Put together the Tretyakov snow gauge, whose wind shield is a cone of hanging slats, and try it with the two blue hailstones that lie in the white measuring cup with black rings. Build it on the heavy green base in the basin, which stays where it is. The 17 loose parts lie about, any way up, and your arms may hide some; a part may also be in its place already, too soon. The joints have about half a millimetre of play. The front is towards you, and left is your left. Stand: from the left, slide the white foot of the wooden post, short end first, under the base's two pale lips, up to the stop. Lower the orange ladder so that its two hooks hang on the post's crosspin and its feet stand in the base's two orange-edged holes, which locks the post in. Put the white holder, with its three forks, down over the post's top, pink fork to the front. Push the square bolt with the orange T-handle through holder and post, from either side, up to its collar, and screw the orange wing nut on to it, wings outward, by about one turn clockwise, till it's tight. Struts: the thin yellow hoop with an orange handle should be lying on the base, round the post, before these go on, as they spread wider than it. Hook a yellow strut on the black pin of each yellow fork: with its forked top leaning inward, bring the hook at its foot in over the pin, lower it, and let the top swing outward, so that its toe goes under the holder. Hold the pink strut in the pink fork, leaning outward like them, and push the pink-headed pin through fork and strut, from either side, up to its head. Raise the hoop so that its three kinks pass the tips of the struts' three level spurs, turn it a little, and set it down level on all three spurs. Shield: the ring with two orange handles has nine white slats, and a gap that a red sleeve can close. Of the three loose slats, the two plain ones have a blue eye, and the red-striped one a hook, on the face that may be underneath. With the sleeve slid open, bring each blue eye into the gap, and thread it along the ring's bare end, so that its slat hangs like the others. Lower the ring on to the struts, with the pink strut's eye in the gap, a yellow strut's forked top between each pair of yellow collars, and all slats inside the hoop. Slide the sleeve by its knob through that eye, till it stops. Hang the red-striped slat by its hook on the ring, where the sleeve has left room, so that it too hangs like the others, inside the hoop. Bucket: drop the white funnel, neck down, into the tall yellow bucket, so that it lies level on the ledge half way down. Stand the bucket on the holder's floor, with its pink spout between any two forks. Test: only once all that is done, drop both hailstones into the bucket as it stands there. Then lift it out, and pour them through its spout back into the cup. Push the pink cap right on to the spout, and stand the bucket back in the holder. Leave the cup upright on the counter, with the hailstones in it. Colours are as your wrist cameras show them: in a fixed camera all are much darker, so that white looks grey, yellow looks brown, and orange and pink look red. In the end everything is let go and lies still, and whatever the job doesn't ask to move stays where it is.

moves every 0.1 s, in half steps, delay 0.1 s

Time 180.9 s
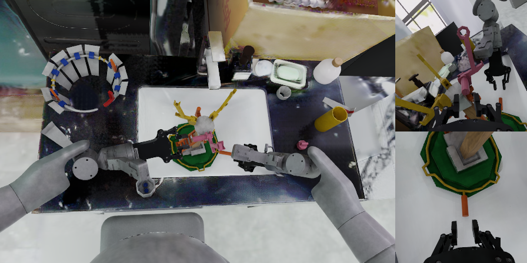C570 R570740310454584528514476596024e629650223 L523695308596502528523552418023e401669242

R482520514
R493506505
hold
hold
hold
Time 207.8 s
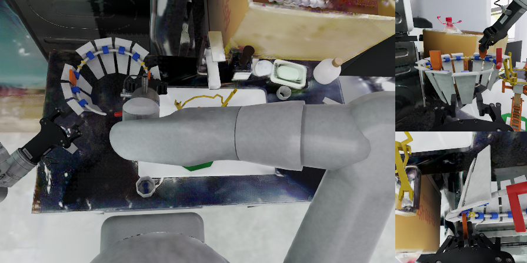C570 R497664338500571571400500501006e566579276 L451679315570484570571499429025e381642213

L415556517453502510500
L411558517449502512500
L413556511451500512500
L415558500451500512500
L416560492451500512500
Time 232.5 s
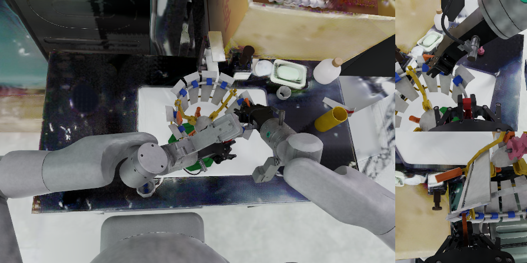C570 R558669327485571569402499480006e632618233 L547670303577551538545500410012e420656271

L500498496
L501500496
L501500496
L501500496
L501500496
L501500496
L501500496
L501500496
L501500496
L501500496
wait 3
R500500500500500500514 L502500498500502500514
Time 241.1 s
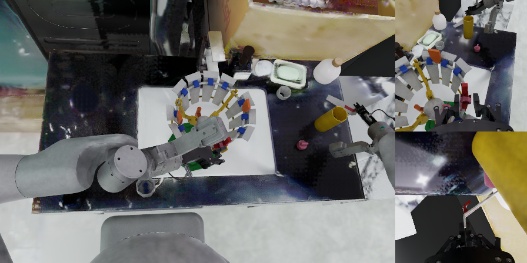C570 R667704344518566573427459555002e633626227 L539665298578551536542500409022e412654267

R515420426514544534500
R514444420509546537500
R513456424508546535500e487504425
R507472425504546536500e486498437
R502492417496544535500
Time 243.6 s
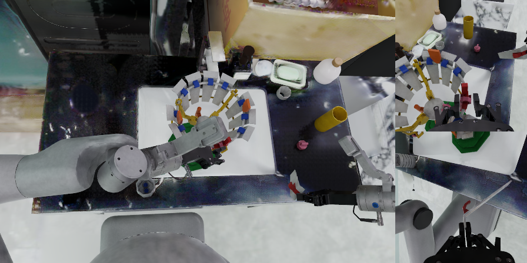C570 R592683271433574508573564524002e626619189 L539665298578551536542500409022e412654267

R403448516474514548500
R410448521474514548500e513452553
R419454530471514546500
R426458539471514546500
R432468557475512545500
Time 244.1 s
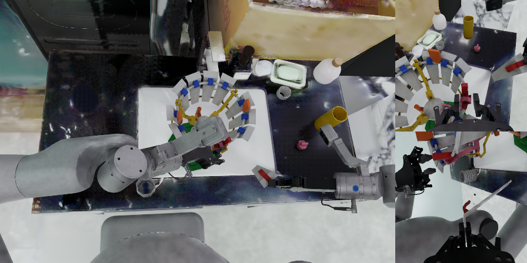C570 R568668278407537507537593496002e630612201 L539665298578551536542500409022e412654267

R440482570477510543500
R450504567485504526500e514528583
R459522558495500509500e509530569
R469526540
R475516529
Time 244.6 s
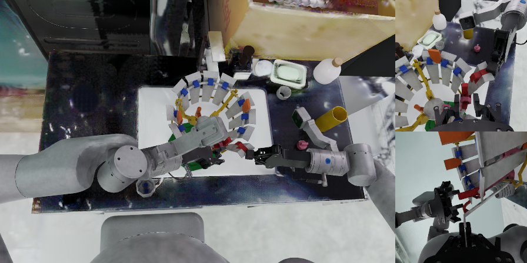C570 R555666294401514510512598482002e633618218 L539665298578551536542500409022e412654267

R488504518
R497500506
hold
hold
R502504504500502498500
R503510506498506498500
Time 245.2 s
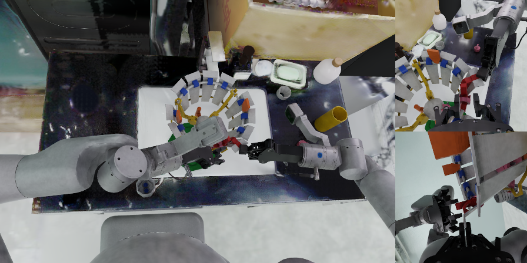C570 R552667296401514510512598482002e634621222 L539665298578551536542500409022e412654267

R500512504
R500514500
R498514502
R497514504
R496514502
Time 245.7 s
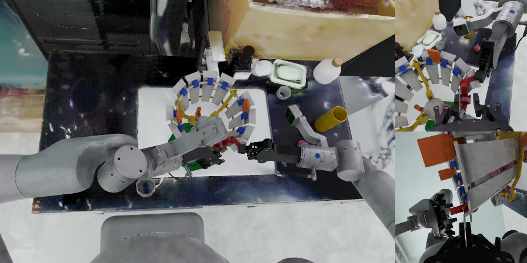C570 R552670298402515512513597481002e634622222 L539665298578551536542500409022e412654267

R496512502
R498508502
hold
hold
hold
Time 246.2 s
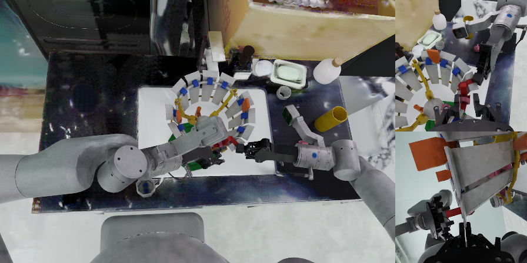C570 R552672298402514512512597481002e634623224 L539665298578551536542500409022e411653267

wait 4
R500502500500500500514 L479490497502502498540
R500502500500500500510 L459480495502504498540
R500498500500500502506 L424480491501506496533
R500494500 L401484482501508494514
R516492498 L380500479501510494505
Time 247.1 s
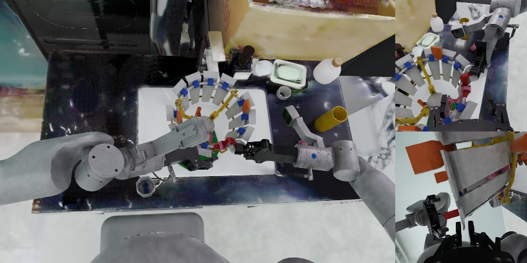C570 R552673298402515512512597481011e634623224 L529661296581548532537499407064e401649258

R534490496 L376512475503512494500
R563496506505504491540 L376532475503514492500e424448342
R583500518510506485540 L380546473501514490500e450444355
R586508542521512471539 L390570471499514490500
R578518561529518460520 L398584470501516492500
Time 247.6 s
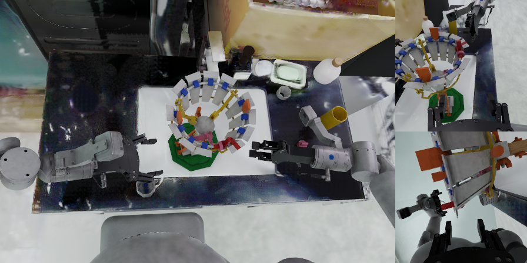C570 R565675299404523515520597485047e634620221 L500666288590538521522501403066e381638225

R572524564533518456509 L417600468499518490500
R570524562533518454500 L432610470499518490500
R564524561533518454500e496472484 L456620471499516490500
R558524559533516456500e497474488 L472624473499516490500
R555538552529516456500 L497612478497512492500
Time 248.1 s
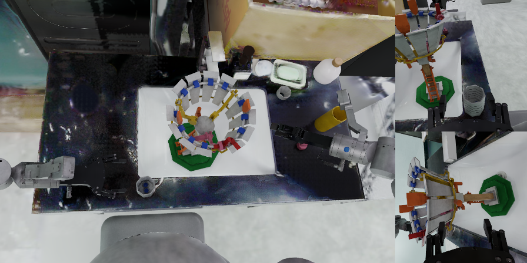C570 R584682316425551541558581506061e633616217 L482692280595529506505502400066e380638218

R551536552527516456500 L514600486497508494500
R547534553529516456500 L535560492500506496500e522562515
R543534553531516456500 L546532496e519548510
R538536550529516456500 L530508500
R533536552527516458500 L510502499
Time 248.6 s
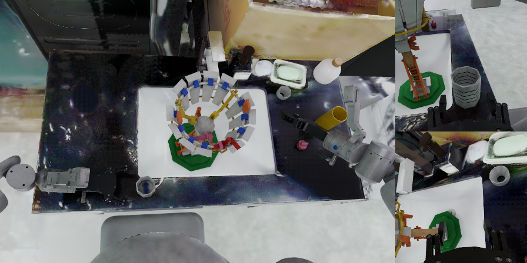C570 R599693332459562567588546511061e633615217 L488709278597526500499502400066e384652224

R527540553527516458500
R523542554529516458500
R512540545526512465500
R505540540520510469500
R499536542512508482500
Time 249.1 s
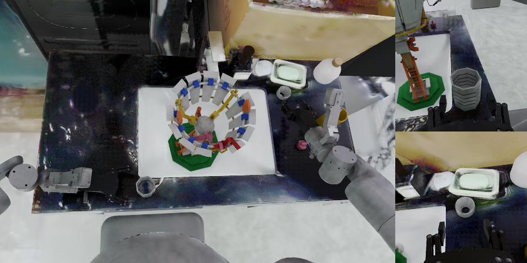C570 R608702346494551586600505504061e633623224 L489710278597526500499502400066e385653224

R487532544503502496500
R493516527
R496500513
R499492506
R499492504
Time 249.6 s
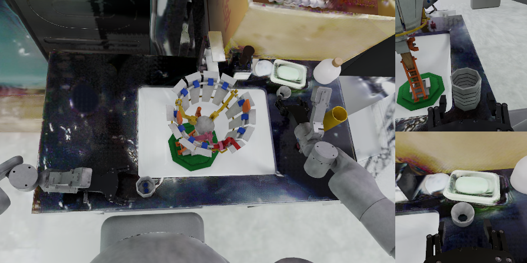C570 R608708351498548588600500502061e633631231 L489710278597526500499502400066e385653224

R500492504
R500492504
R500492504
R500492504
R500492504
R500494502
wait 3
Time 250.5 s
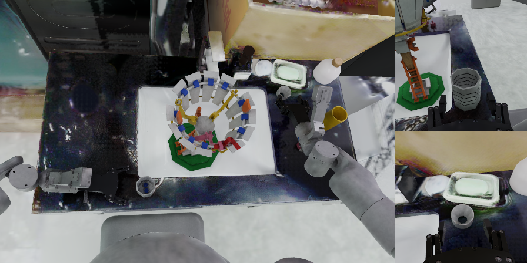C570 R608707352498548588600500502061e633632231 L489710278597526500499502400066e385653224

hold
R498508514
R497514525
R495514525
R495510521
R496510519
R496508517
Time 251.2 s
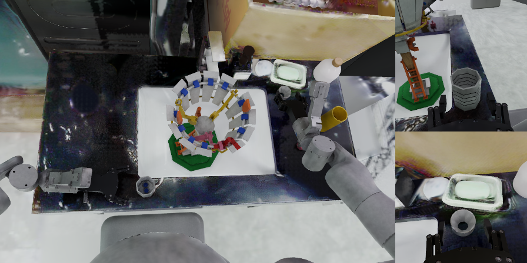C570 R608710357499548588600500502061e632635234 L489710278597526500499502400066e385653224

R498508514
R498508514
R498508512
R496506513
R497504508498500502460
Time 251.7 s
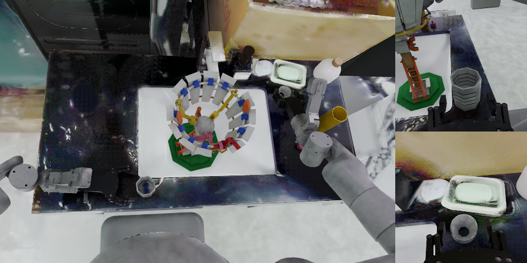C570 R608712360499548588600500502061e631638236 L489710278597526500499502400066e385653224

R497502504498500502460
R500500502500500500460
R498500502500500500460
R498500502500500500460
R500500500500500500460
